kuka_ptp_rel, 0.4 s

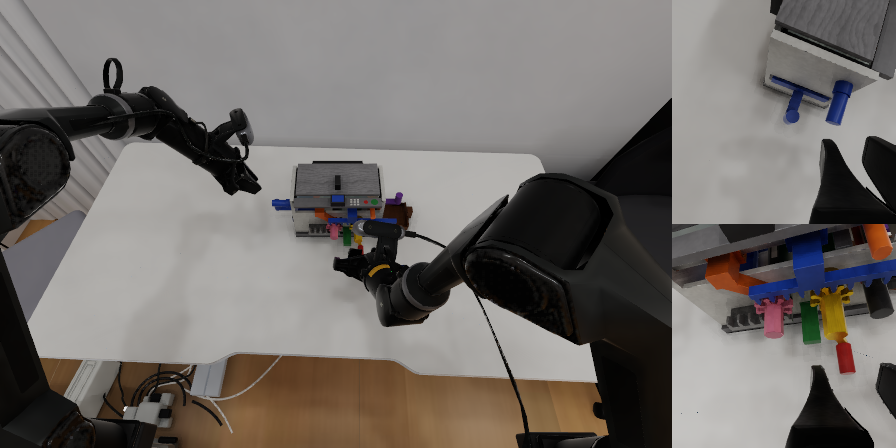R joints 49 130 -47 40 -41 8, 338 -46 82, 70 21 -68, 4 -97 -25, 39. L joints 0 127 -90 -40 56 85, 449 180 169, 9 -52 -85, -92 -37 12, 22. Camera 22 -2 684, 54 2 -84, 3 -100 0

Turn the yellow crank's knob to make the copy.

R: GRIP(38.0)
L: PTP_REL {A1 1.65, A2 -7.40, A3 8.73, A4 -0.68, A5 -3.27, A6 -13.36}
L: GRIP(21.4)
